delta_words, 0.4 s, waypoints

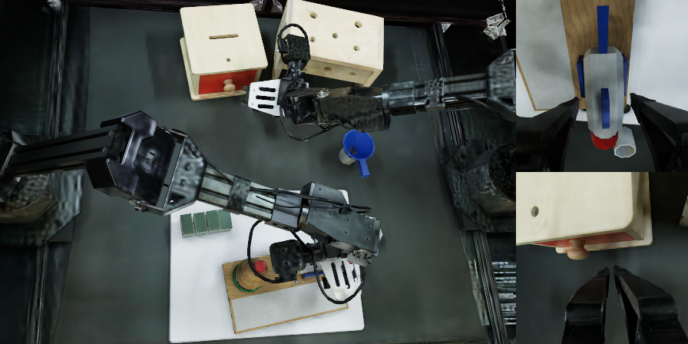R 125 805 445, -44 75 49, 90 40 20, 3. L 258 798 120, 0 100 1, -21 -1 98, 49. Camera 863, 16 93 33, 99 -17 0

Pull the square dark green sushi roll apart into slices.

R right 2 up 7 near 5 tipleft 1 close 1 L up 40 tipaway 0 open 1
